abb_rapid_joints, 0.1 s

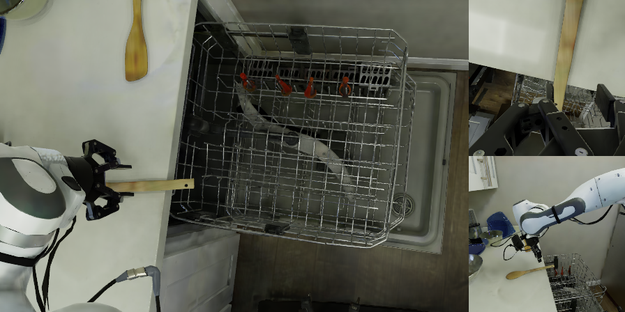R joints 27 25 22 -90 -19 103 136, 475 415 83, -1 -25 -97, 99 15 -5, 48. Camera 455 0 856, 8 25 -96, 3 -97 -25
MoveAbsJ [27.1,25.1,21.9,-90.5,-19.1,103.3,136.3], vmax, fine, tool0;
g_MoveTo 48.5;

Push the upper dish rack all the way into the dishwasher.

MoveAbsJ [20.9,23.4,22.7,-92.7,-15.6,103.1,118.1], vmax, fine, tool0;
g_MoveTo 8.3;
